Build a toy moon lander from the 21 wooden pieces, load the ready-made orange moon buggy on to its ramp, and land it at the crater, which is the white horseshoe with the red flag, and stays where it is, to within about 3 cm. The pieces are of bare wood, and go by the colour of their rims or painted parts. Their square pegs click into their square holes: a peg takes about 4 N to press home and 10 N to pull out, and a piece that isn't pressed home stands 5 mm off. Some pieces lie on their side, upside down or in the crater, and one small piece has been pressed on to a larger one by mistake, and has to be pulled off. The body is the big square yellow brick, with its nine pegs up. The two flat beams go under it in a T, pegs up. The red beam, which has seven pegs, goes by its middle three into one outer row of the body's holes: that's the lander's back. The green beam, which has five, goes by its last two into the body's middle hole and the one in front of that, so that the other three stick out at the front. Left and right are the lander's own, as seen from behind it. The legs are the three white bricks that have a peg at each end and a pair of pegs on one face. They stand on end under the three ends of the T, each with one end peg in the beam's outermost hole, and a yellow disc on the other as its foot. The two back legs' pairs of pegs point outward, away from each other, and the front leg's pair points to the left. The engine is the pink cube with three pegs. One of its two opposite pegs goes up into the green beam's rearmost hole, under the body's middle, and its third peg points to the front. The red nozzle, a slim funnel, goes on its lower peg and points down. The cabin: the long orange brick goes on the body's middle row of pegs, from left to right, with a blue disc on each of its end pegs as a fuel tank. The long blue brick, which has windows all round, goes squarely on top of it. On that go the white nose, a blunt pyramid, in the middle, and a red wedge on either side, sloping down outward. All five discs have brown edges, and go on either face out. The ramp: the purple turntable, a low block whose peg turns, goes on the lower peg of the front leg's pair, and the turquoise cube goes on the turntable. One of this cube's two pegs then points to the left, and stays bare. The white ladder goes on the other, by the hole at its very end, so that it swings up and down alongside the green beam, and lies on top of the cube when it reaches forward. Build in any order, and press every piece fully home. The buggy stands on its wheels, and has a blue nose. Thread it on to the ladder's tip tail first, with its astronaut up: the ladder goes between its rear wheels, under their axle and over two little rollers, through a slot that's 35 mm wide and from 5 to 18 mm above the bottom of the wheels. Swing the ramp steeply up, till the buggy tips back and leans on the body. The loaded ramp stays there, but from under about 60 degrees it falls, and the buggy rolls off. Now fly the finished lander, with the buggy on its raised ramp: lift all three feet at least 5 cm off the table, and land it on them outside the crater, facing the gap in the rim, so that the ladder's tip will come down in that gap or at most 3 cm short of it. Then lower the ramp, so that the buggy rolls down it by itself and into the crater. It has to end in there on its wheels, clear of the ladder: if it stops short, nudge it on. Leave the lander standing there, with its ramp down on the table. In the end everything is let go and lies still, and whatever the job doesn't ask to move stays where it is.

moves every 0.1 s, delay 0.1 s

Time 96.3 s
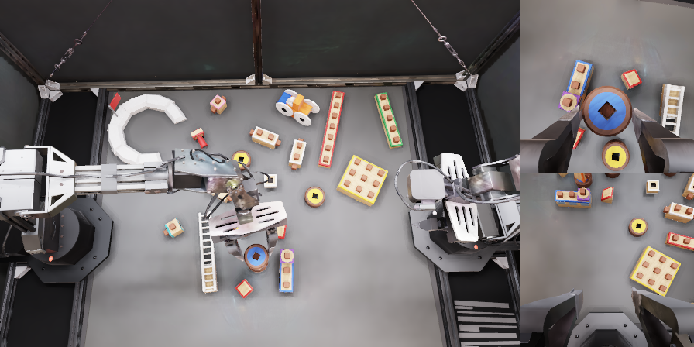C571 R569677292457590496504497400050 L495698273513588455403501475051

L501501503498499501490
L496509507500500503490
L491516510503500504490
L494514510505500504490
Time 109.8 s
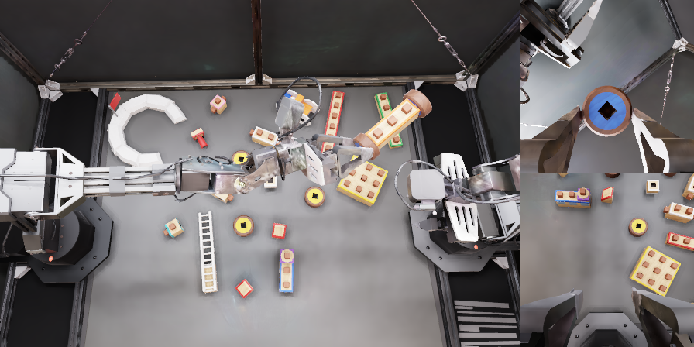C571 R569677292457590496504497400050 L545653316594508534472576559051

L522514488498492498490
L519518487498492499490
L517517487498492499490
L514519487497492500490
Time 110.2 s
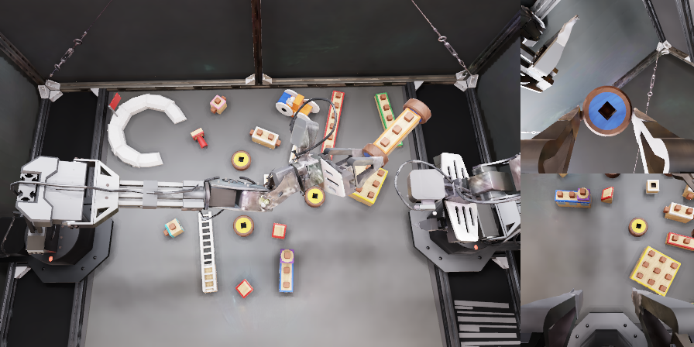C571 R569677292457590496504497400050 L551665316589511544464577553051

L513520486498493502490
L511521487498493502490
L509521485498493503490
L507521485498493503490
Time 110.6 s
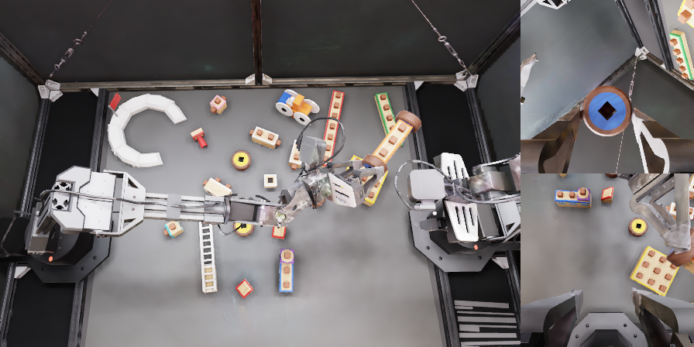C571 R569677292457590496504497400050 L555679316583518553454575547051

L506521483499494503490
L505522482499495504490
L503522482499495504490
L503518483498495504490
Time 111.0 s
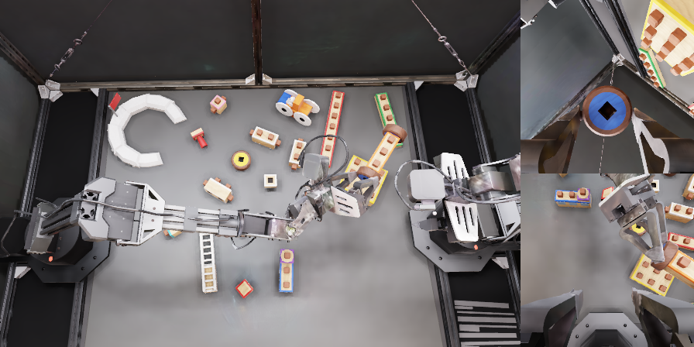C571 R569677292457590496504497400050 L555693315576526560443572540051

L503507484499497502490
L504503484
L505499483500500499490
L505498486
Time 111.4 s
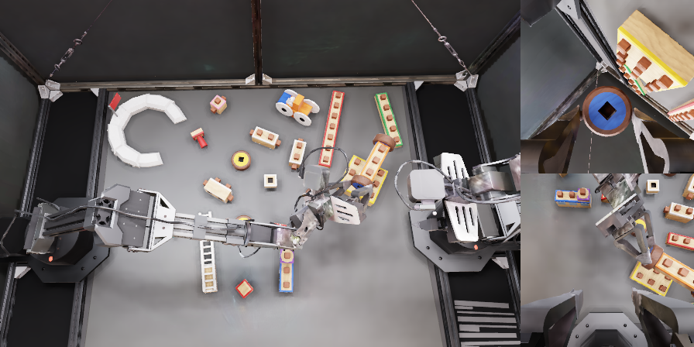C571 R569677292457590496504497400050 L554702314571532563437568537051

L505495485
L505493486500501497490
L505491485
L505490485500501498490
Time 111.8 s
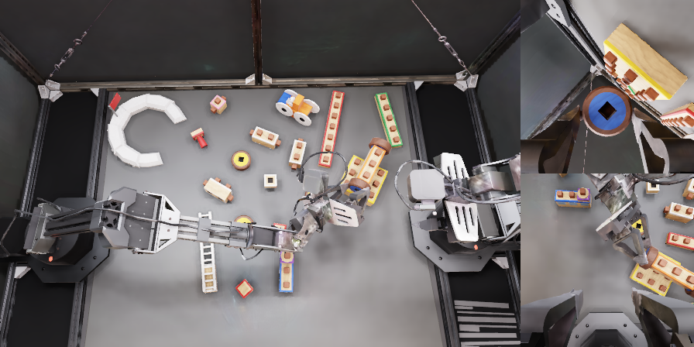C571 R569677292457590496504497400050 L554708313569533564435567535051

L506490484
L506490485500501497490
L506488486500501497490
L506484487500502497490
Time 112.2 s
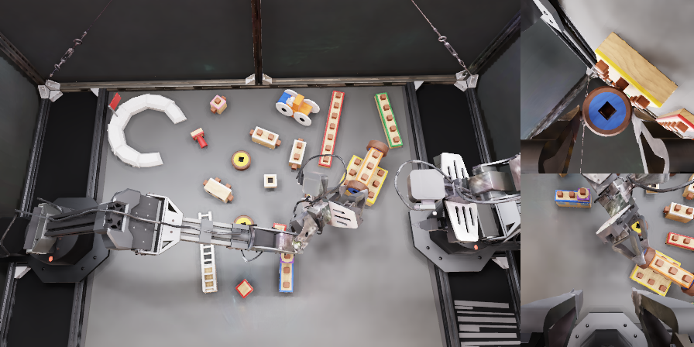C571 R569677292457590496504497400050 L554711313568535565434566534051

L507482485500502496490
L506482487500502496490
L507482487500502496490
L507482485500502497490
L506483486500502497490
L506482486500502497490
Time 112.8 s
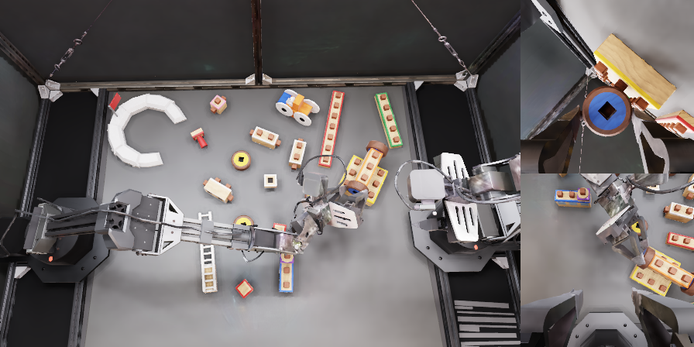C571 R569677292457590496504497400050 L554711313568535565433567534051

L506481487500502496490
L506482486501502497490
L506483485501503497490
L507481485500503496490
L506481486500502496490
L506482486500502496490
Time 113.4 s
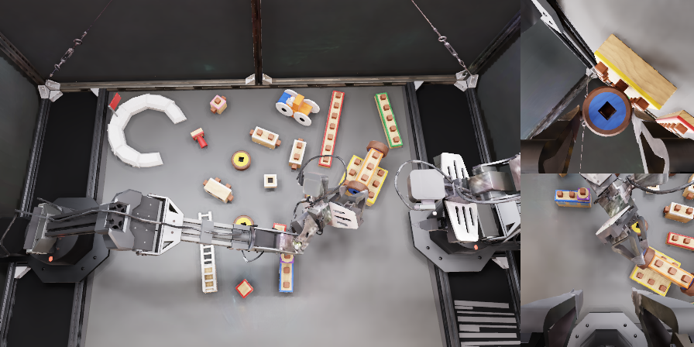C571 R569677292457590496504497400050 L554711313568535565434566534051

L500500500500500500490
L500500500
L501497498
L500499497
R497502503499506499500 L501498497
R495506505497512497500 L500497498
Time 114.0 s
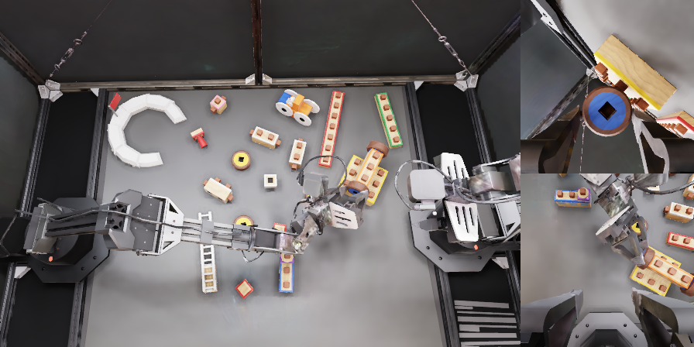C571 R569677292457590496503497400050 L554711313568534565434566534051

R494508508495516496500 L501497497
R494508510495518496500 L500497498
R494509510495520496500 L501497498
R494509509495520496500 L501497496
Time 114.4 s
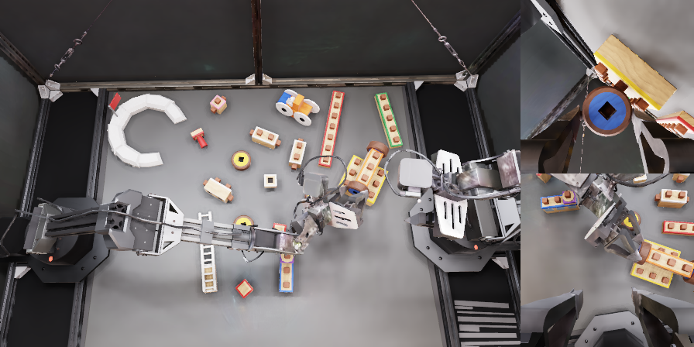C571 R568680294460592499485492401050 L554711313568534565434566534051

R495510510494520496500 L501497497
R495510512494521496500 L500497497
R495510512495521496500 L501497497
R496510511495521496500 L501497497
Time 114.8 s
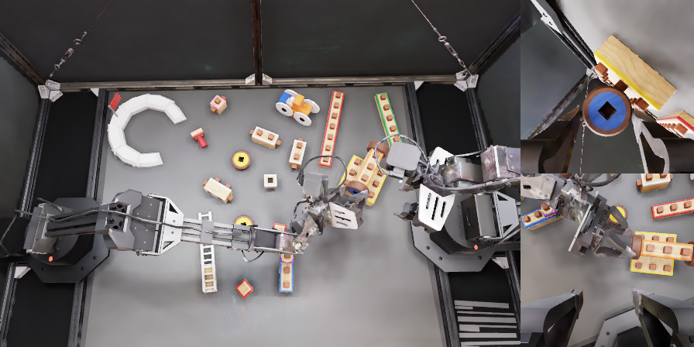C571 R566682297464593502464487408050 L554711313568534565434566534051

R496510511495521497500 L501496498
R497510513495521497500 L500498497
R497510513495521497500 L500498497
R497511513495521496500 L500499496
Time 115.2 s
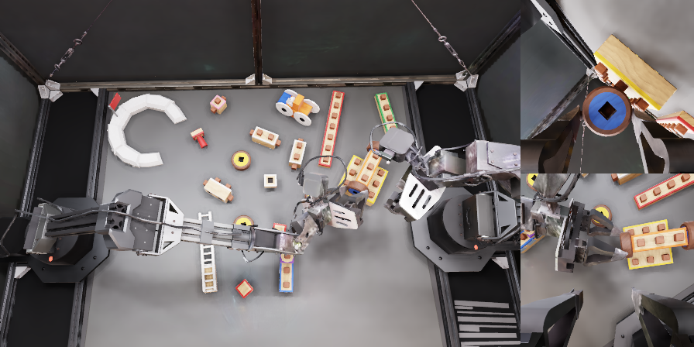C571 R565686301468595505439483423050 L554711313568534565434566534051

R498511512495521496500 L500498498
R498510513495521497500 L501496497
R498510513496521498500 L501498497
R498510514496521497500 L500499497
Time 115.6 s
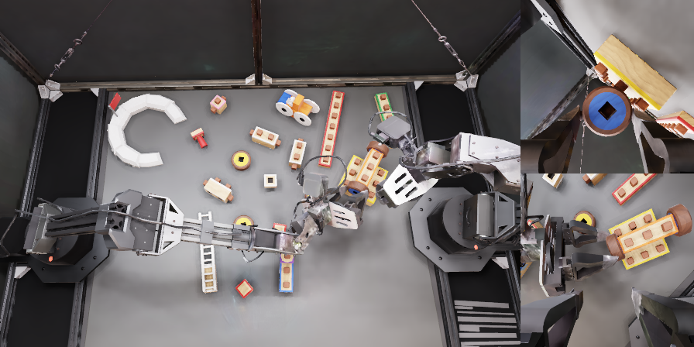C571 R563689304474596506421482442050 L554711313568534565434566534051

R500511513496521497500 L501497497
R500511514496521497500 L500498499
R501510515497521497500 L501498497
R501511515496521497500 L501497497
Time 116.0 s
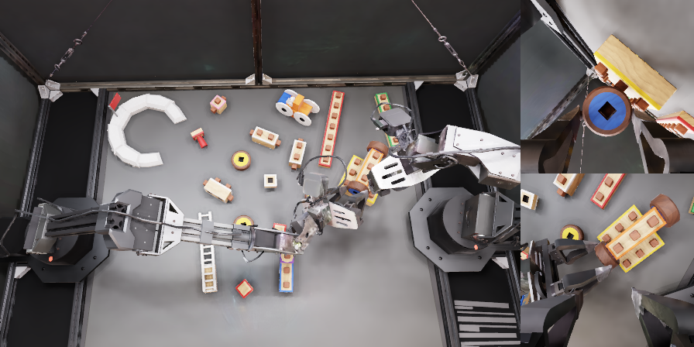C571 R562693308478597508408482465050 L554711313568534565434566534051

R502510515496521497500 L500497498
R502511515496522497500 L500499497
R502510514497522497500 L500498497
R502510514497521498500 L501498497
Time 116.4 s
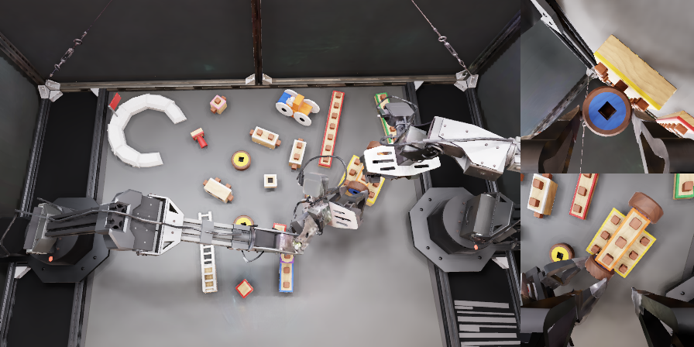C571 R562696313484598508402485491050 L554711313568534565434566534051

R503509515497521498500 L501497497
R504510515497521498500 L501496498
R505511514497521497500 L501498498
R505510514497521497500 L500498497
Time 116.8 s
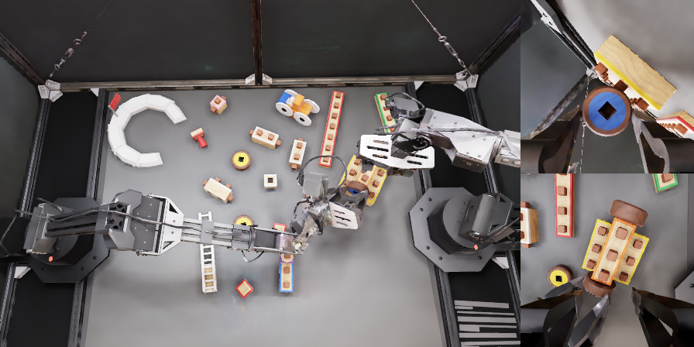C571 R562700317489599507402488517050 L554711313568534565434566534051

R507511514497521497500 L500497498
R506510513498520498500 L501498498
R505507509499514498500 L501497497
R504507506499508499500 L500500497
